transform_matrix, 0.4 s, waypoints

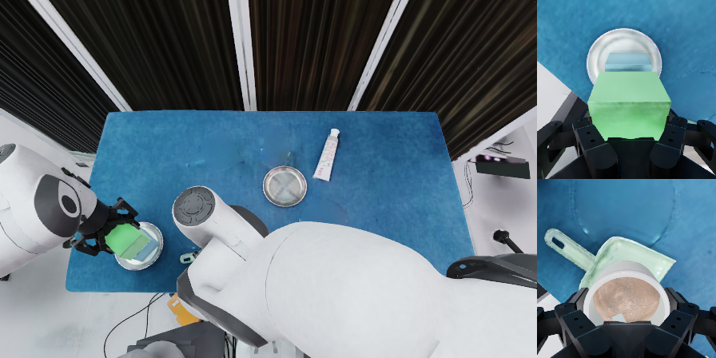R 305 102 79, 0 0 -100, 76 -65 0, 83. L 310 337 132, -17 -20 -96, 78 -63 -1, 64. Camera 166 -11 845, 39 -1 -92, 0 -100 1
right matrix: 0.654 0.757 0.001 0.305 0.757 -0.654 -0.001 0.102 0.000 0.001 -1.000 0.079; gripper: 0.083
left matrix: 0.602 0.780 -0.173 0.310 0.754 -0.626 -0.201 0.337 -0.264 -0.009 -0.964 0.132; gripper: 0.064

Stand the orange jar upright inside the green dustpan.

right matrix: 0.655 0.755 0.003 0.305 0.755 -0.655 0.002 0.101 0.003 0.001 -1.000 0.079; gripper: 0.043
left matrix: 0.608 0.775 -0.172 0.313 0.746 -0.632 -0.210 0.338 -0.272 -0.001 -0.962 0.133; gripper: 0.024
